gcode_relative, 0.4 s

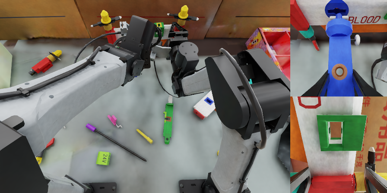R 551 -116 145, 100 6 3, -3 0 100, 76. L 440 37 143, 72 4 -69, 6 -100 1, 30. Camera 80 6 553, 43 -1 -90, -3 -100 0

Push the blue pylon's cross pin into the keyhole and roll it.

T1 G91 G1 X10.4 Y2.2 Z-0.3 A0.2 B-0.1 C0.4 S76.4
T2 G91 G1 X0.0 Y0.0 Z0.0 A0.0 B0.0 C0.0 S0.0
